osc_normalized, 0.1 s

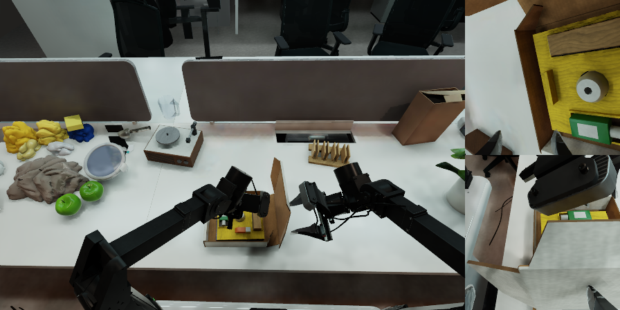R 249 -78 197, -3 84 -54, 100 1 -3, 79. L 337 76 152, 55 -21 -81, -80 17 -58, 34. Camera -66 76 819, 66 3 -75, 2 -100 -2

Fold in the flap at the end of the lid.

[0.000, 0.000, 0.000, 0.000, 0.000, 0.000, -0.87, 0.000, 0.000, 0.000, 0.006, 0.004, 0.001, 0.22]
